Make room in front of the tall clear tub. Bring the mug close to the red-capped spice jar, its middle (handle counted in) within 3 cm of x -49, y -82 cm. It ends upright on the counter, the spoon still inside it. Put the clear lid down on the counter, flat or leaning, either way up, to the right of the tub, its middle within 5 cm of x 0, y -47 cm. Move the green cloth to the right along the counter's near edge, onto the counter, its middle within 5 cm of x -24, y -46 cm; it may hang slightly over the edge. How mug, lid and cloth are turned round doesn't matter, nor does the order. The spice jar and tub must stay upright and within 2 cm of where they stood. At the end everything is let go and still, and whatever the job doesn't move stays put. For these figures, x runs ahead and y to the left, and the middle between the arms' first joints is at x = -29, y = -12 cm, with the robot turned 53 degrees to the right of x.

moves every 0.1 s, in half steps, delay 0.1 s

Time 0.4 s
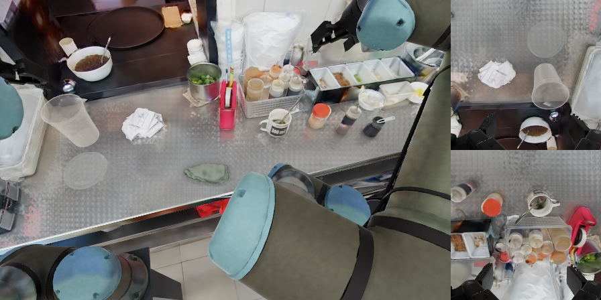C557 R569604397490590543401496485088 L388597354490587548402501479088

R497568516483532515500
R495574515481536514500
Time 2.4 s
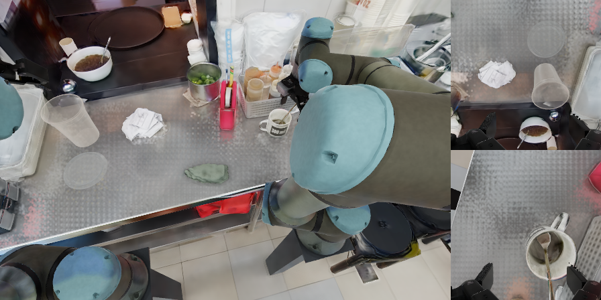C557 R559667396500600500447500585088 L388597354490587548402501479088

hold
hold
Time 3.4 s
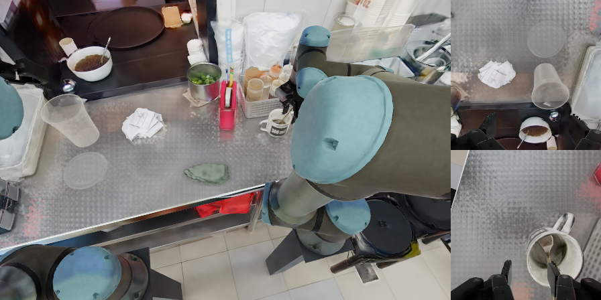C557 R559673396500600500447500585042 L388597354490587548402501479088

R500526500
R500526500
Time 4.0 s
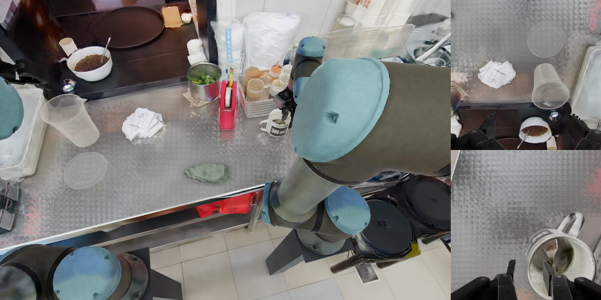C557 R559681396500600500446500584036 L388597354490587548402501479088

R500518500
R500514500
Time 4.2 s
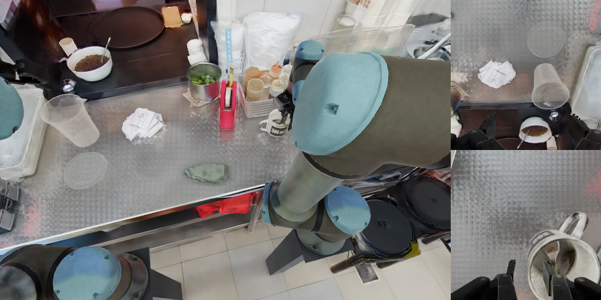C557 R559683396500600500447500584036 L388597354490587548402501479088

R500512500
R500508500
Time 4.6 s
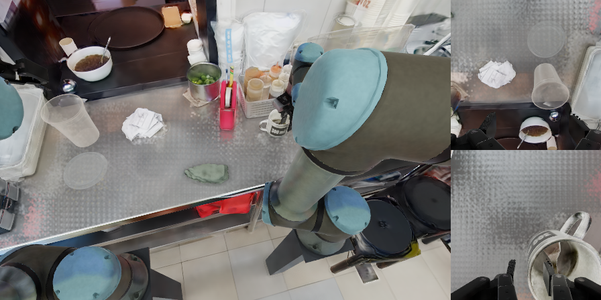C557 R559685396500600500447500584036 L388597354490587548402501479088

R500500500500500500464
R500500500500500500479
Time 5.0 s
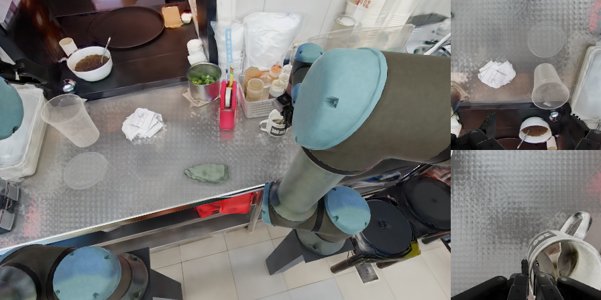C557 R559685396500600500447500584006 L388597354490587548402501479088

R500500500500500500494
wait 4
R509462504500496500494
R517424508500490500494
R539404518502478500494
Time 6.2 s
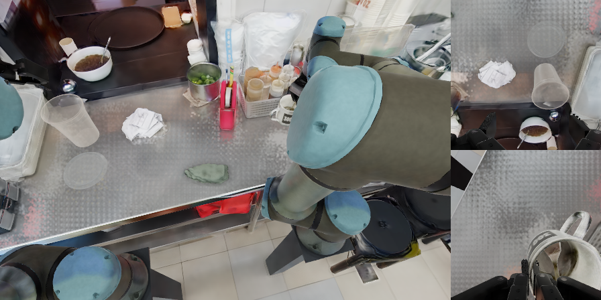C557 R569667400500600499430500572006 L388597354490587548402501479088

R564426527500462500494
R564426527502462500494
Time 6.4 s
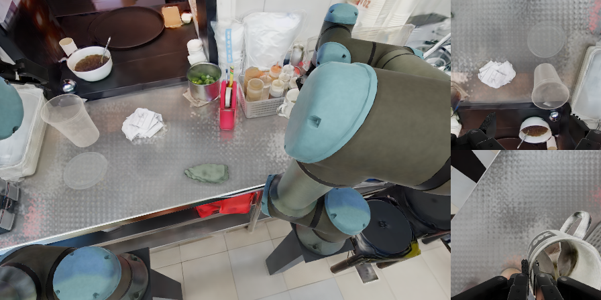C557 R575660402500600499422500563006 L388597354490587548402501479088

R564426527502462500494
R542452517502476500494
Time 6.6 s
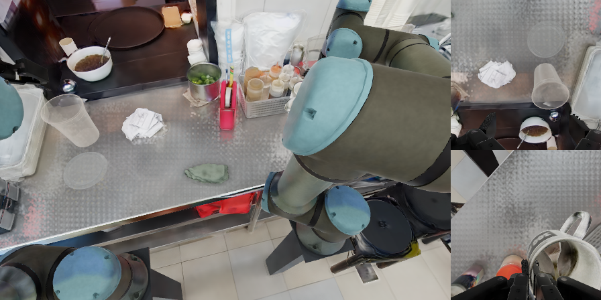C557 R580653404500600499415500553006 L388597354490587548402501479088

R519480508500490500494
hold
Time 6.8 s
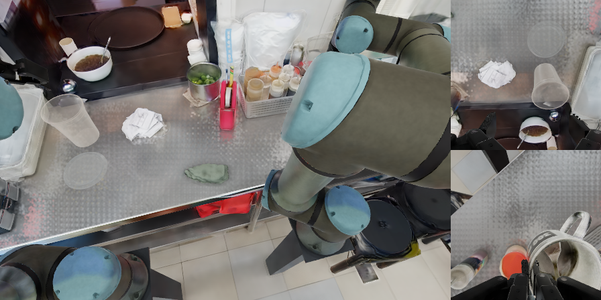C557 R584649406500600500411500546006 L388597354490587548402501479088

hold
hold
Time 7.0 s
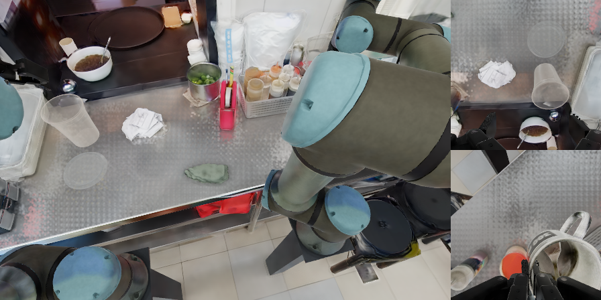C557 R584649406500600499411500546006 L388597354490587548402501479088

hold
R509498508500498500494
R534504521500492500494
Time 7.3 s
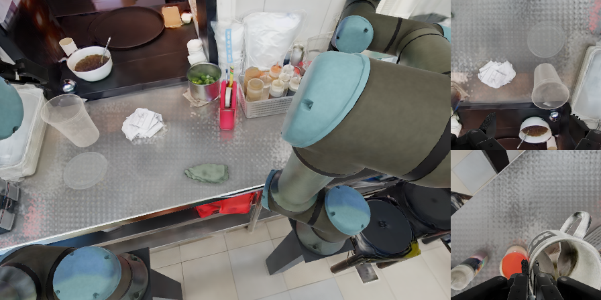C557 R584649406500600500411500546006 L388597354490587548402501479088

R569510541500482500494
R605520556500474500494
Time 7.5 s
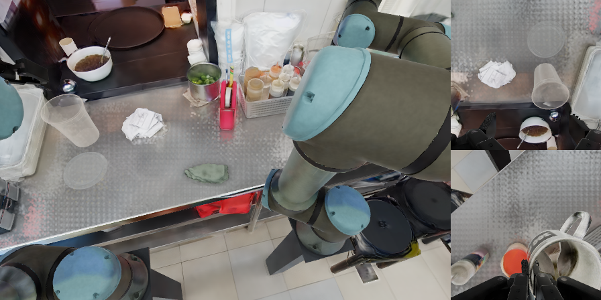C557 R588649408500600499410500543006 L388597354490587548402501479088

R630526563500468500494
R645534560500464500494
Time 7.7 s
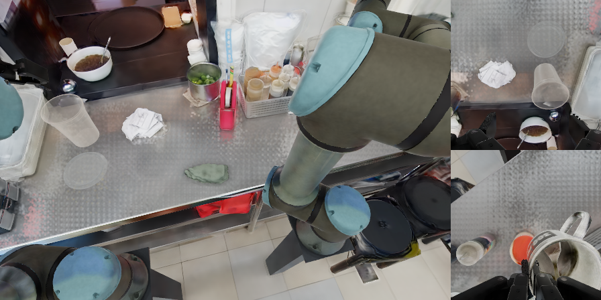C557 R598651414500600499406500535006 L388597354490587548402501479088

R649538551502464500494
R637538540502468500494
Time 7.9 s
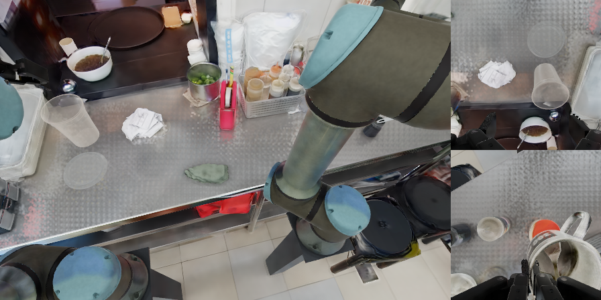C557 R611654419500600500403500524006 L388597354490587548402501479088

R613534527500476500494
R574522517500484500494
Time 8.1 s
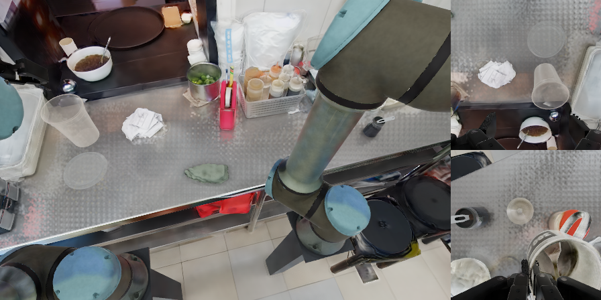C557 R623658422500600500401500514006 L388597354490587548402501479088

R536512505500492500494
R510502502
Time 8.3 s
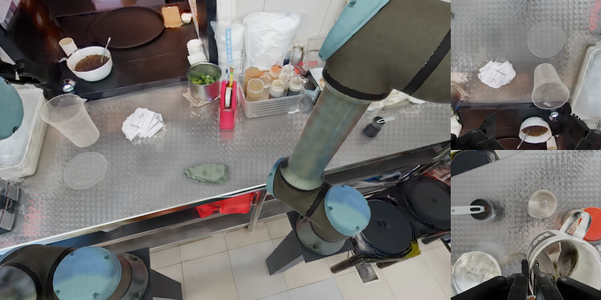C557 R630660424500600500400500510006 L388597354490587548402501479088

hold
hold
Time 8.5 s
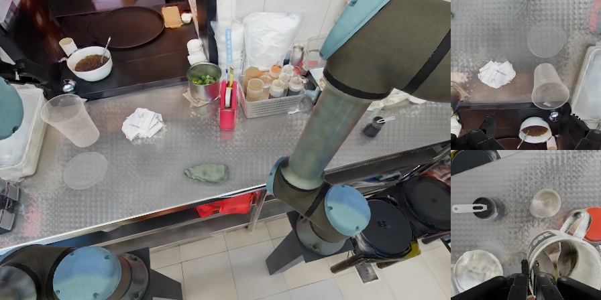C557 R630660424500600500400500509006 L388597354490587548402501479088

hold
R500512500
R500524500
R498534500
R498536498
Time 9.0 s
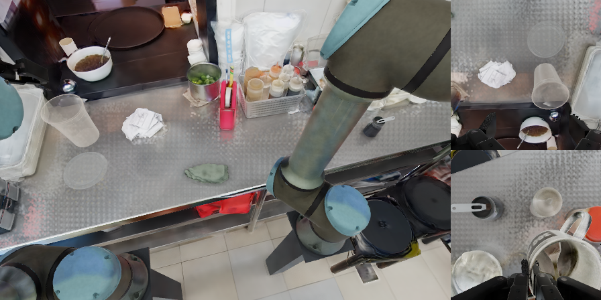C557 R630662424500600500400500509006 L388597354490587548402501479088

R498536498
R498528498
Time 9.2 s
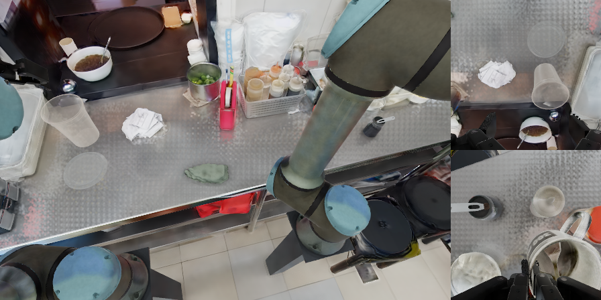C557 R630665424500600500400500509006 L388597354490587548402501479088

R500526500
R500528500
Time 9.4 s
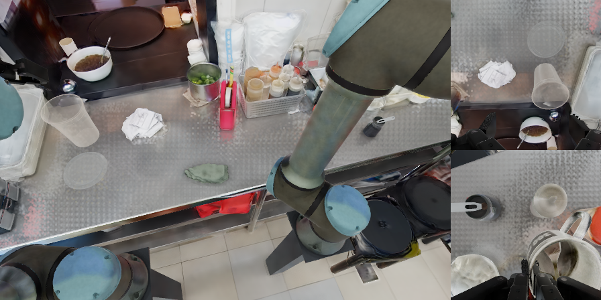C557 R630668424500600500400500509006 L388597354490587548402501479088

R500534500
R498534498
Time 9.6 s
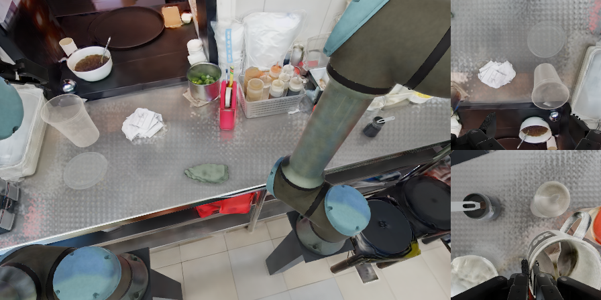C557 R630670424500600500400500509006 L388597354490587548402501479088

R498534498
R498528498
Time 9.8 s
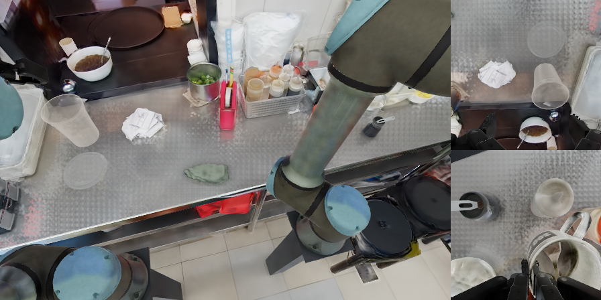C557 R630673424500600500400500509006 L388597354490587548402501479088

R500528500
R500528500
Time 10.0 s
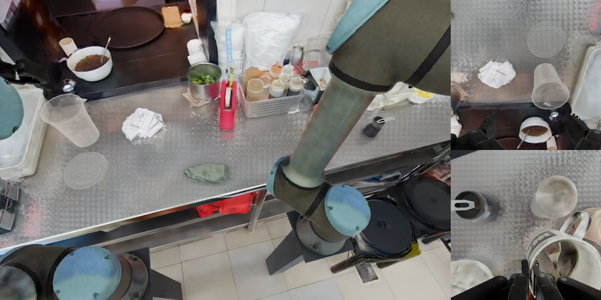C557 R630676424500600500400500509006 L388597354490587548402501479088

R500534498
R498534498
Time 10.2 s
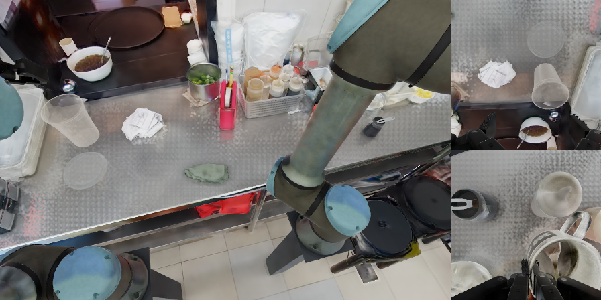C557 R630678424500600500400500509006 L388597354490587548402501479088

R498536498498502500494
R498526500
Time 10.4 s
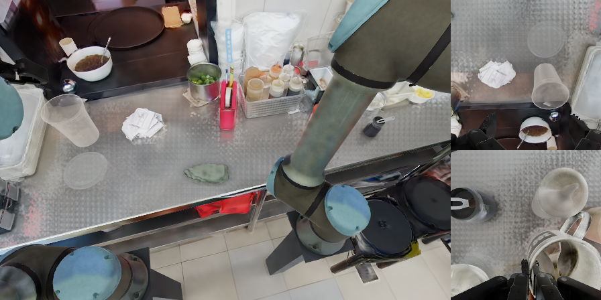C557 R630681424500600500400500509006 L388597354490587548402501479088

R498518500
R498512500
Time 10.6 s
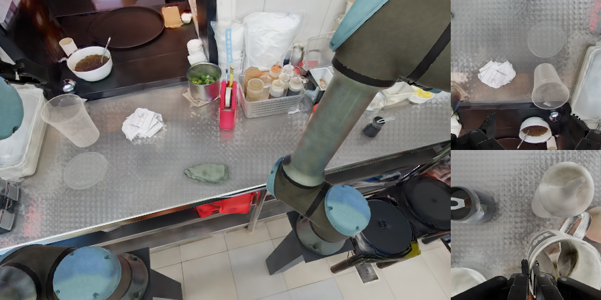C557 R630684424500600500401500510006 L388597354490587548402501479088

R498510498500500500522
R498506498500500500522
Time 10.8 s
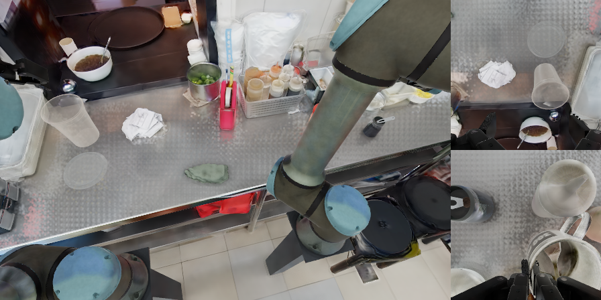C557 R630685424500600500401500510006 L388597354490587548402501479088

R498502498500500500522
R500500500500500500512
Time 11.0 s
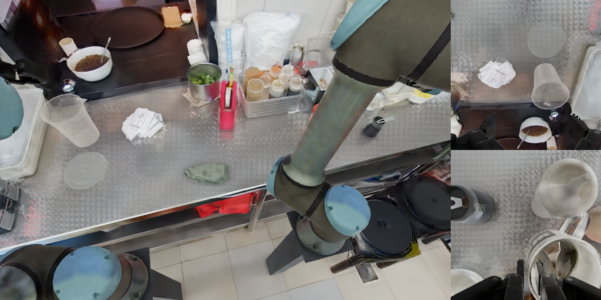C557 R630685424500600500401500510022 L388597354490587548402501479088

hold
hold
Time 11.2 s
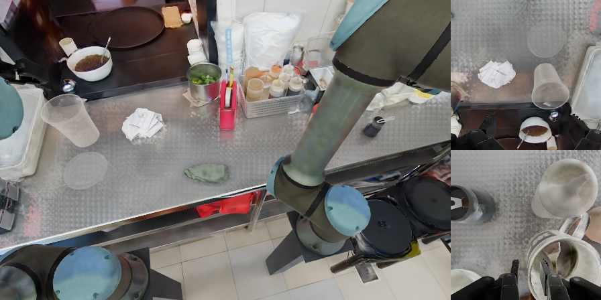C557 R630685424500600500401500510028 L388597354490587548402501479088

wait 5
R500464500
R500428500
R500400500
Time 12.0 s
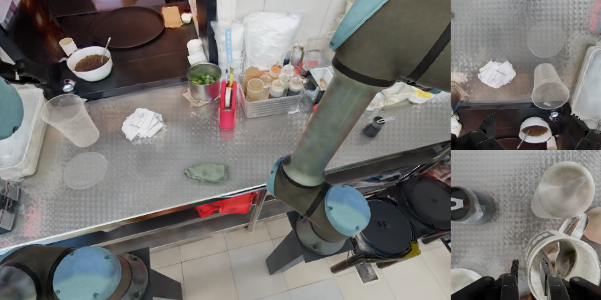C557 R630682424500600499401500510028 L388597354490587548402501479088

R500402500
R480404478500486500532
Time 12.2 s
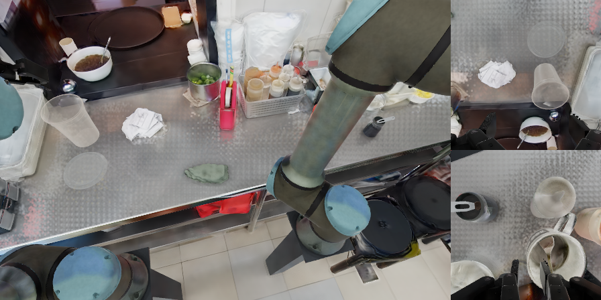C557 R630673424500600499401500510028 L388597354490587548402501479088

R458408455500472500532
R443410439500462500540
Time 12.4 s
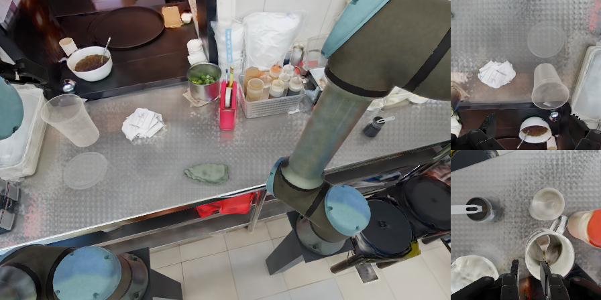C557 R628664422500600499400500505035 L388597354490587548402501479088

R443412439500462500540
R443412439500462500536
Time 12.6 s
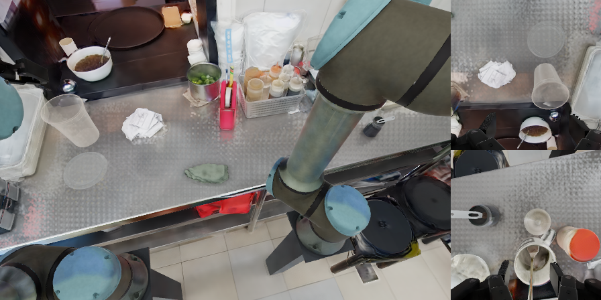C557 R623656416500600499400500493058 L388597354490587548402501479088

R443412437500460500524
R441412439500460500512
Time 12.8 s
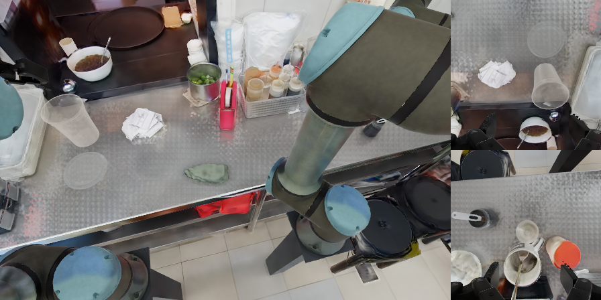C557 R618647410500600499402500481081 L388597354490587548402501479088

R443412439500462500500
R463444462502476500500
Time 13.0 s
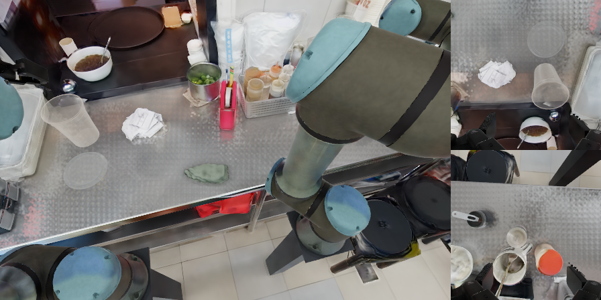C557 R613639405500600499405500469088 L388597354490587548402501479088

R485476485502490500500
hold
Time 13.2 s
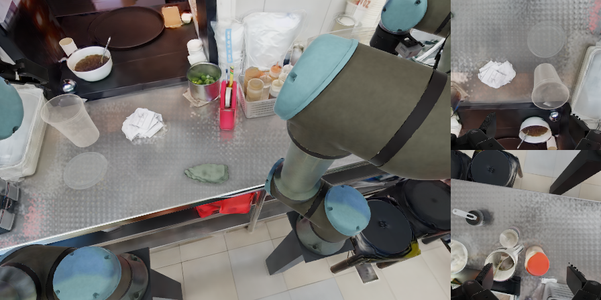C557 R610634401500600500408500462088 L388597354490587548402501479088

hold
hold
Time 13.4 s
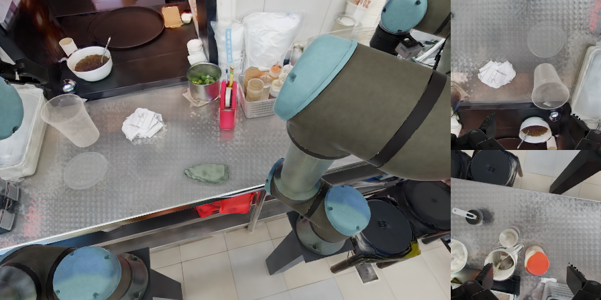C557 R610634401500600500408500462088 L388597354490587548402501479088

R493504503
R473512511500494500500
R442526523500486500500
R410540531498478500500
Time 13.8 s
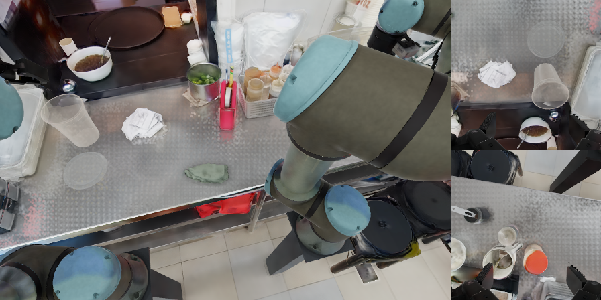C557 R607635402500600500408500460088 L388597354490587548402501479088

R381552535498472500500
R353562531500466500500
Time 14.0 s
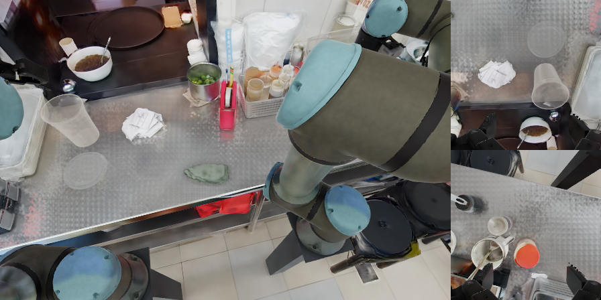C557 R598639406500600500412500453088 L388597354490587548402501479088

R328570522500460500500
R307578507500456500500
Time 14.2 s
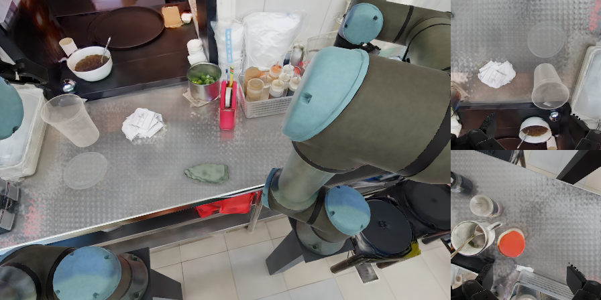C557 R584645408500600500417500444088 L388597354490587548402501479088

R292582488498452500500
R285584464500452500500
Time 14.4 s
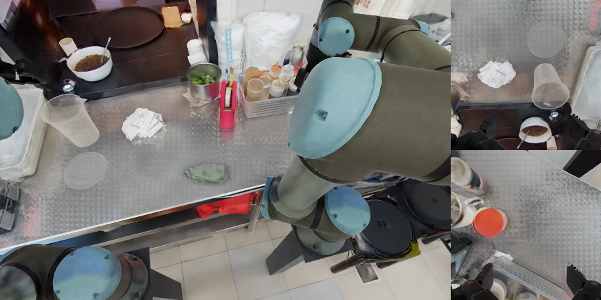C557 R566652409500600500426500432088 L388597354490587548402501479088

R284584439500450500500
R291584414500450500500
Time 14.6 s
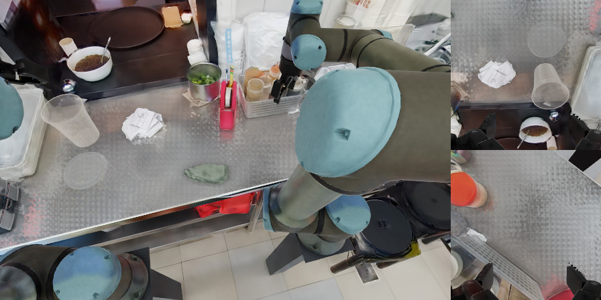C557 R546660406500600500438500422088 L388597354490587548402501479088

R304582392498450500500
R321578376498452500500
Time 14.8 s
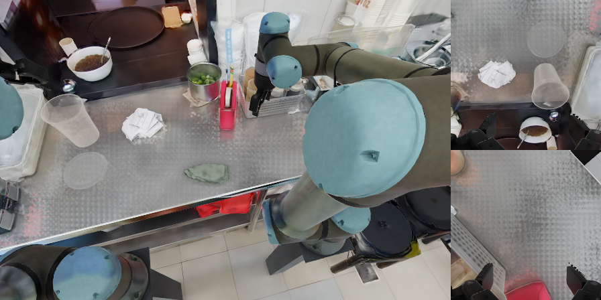C557 R527667397500600500451500413088 L388597354490587548402501479088

R342574366500454500500
R367568362500458500500
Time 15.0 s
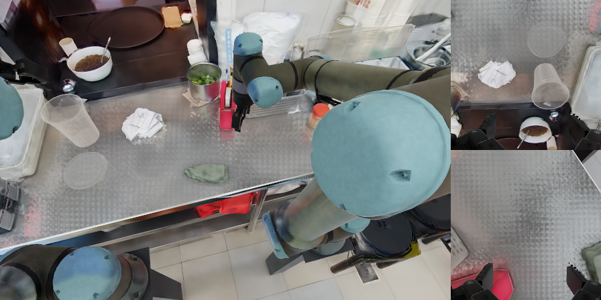C557 R511674386500600500465500406088 L388597354490587548402501479088

R391560365500462500500
R415550376500468500500
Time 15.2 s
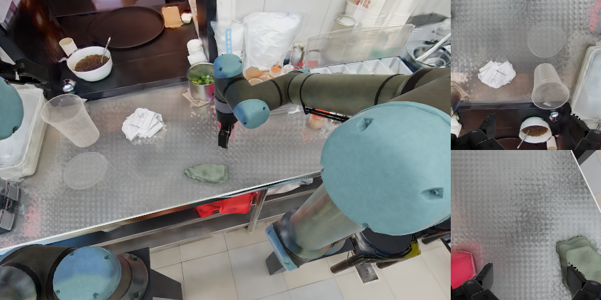C557 R499680373500600500478500402088 L388597354490587548402501479088

R438540393500472500500
R460530418500480500500
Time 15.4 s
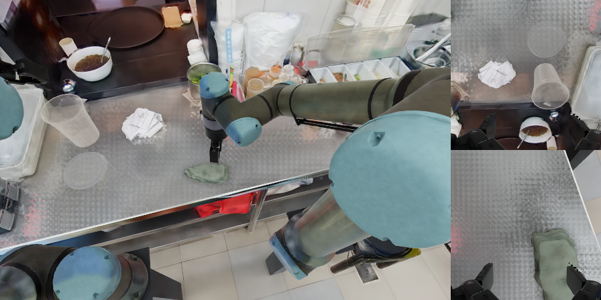C557 R491685362500600500488500401088 L388597354490587548402501479088

R477518450498488500500
R490508478
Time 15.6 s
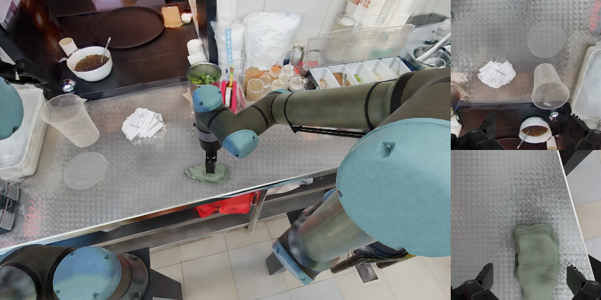C557 R488687356500600500494500400088 L388597354490587548402501479088

R499502494
hold
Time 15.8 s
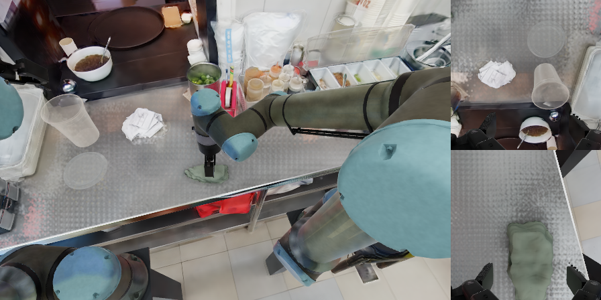C557 R487688354500600500495500400088 L388597354490587548402501479088

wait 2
R498512498
R496524497
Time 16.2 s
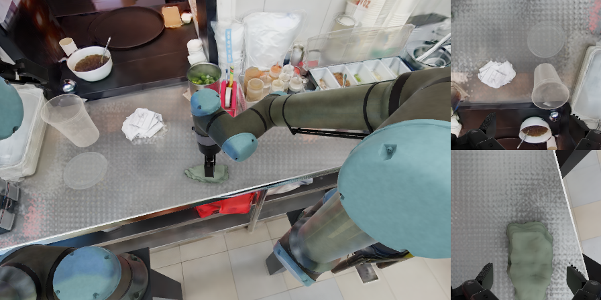C557 R487688354500600500495500400088 L388597354490587548402501479088

R496534497500498500500
R497534495
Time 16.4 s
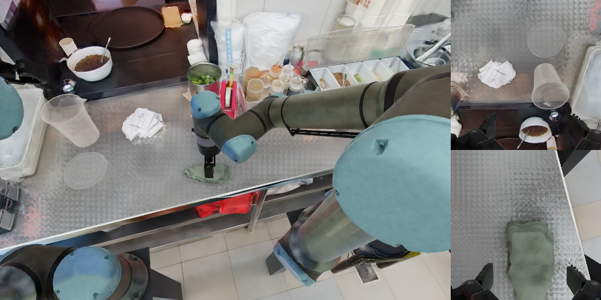C557 R487690354500600500495500400088 L388597354490587548402501479088

R497534495
R497530495
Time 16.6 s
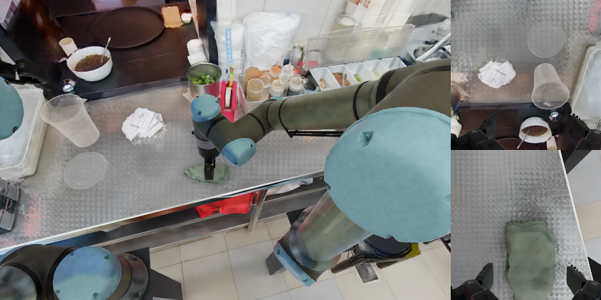C557 R486693353500600500496500400088 L388597354490587548402501479088

R498530498
R500532498
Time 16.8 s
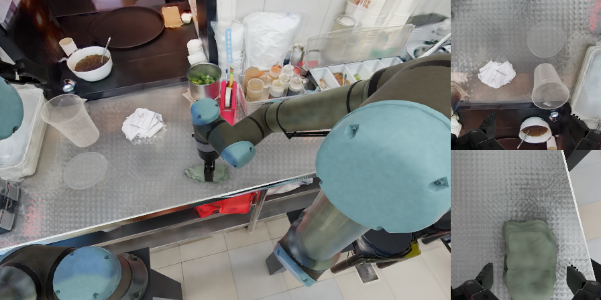C557 R486696353500600500496500400088 L388597354490587548402501479088

R500534498
R500534498
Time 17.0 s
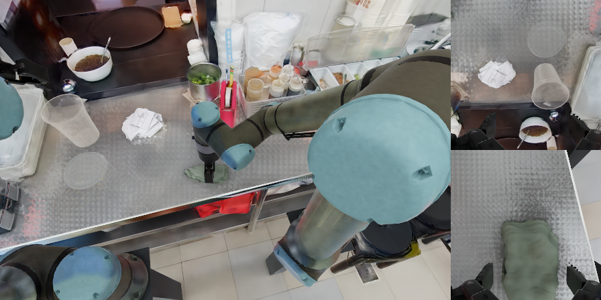C557 R486699353500600500496500400088 L388597354490587548402501479088

R500524498
R500518498
